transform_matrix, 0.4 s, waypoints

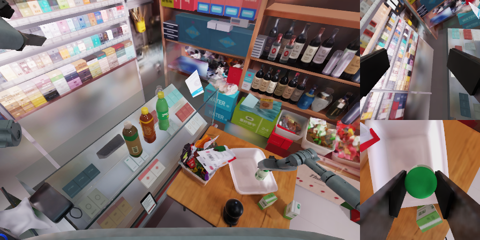R 534 -506 217, 39 -7 -92, -12 -99 3, 39. L 531 418 978, 89 2 -45, -30 -70 -64, 88. Base. Camera 24 0 1125, 71 0 -70, -1 -100 0
right matrix: 0.911 -0.121 0.394 0.534 -0.101 -0.992 -0.071 -0.506 0.400 0.025 -0.916 0.217; gripper: 0.039
left matrix: 0.328 -0.305 0.894 0.531 -0.711 -0.703 0.021 0.418 0.622 -0.642 -0.447 0.978; gripper: 0.088
base: 0.000 0.000 0.000

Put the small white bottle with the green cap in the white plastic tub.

right matrix: 0.884 -0.358 0.300 0.519 -0.337 -0.934 -0.123 -0.528 0.324 0.008 -0.946 0.142; gripper: 0.000
left matrix: 0.331 -0.306 0.893 0.531 -0.711 -0.703 0.023 0.418 0.621 -0.642 -0.450 0.978
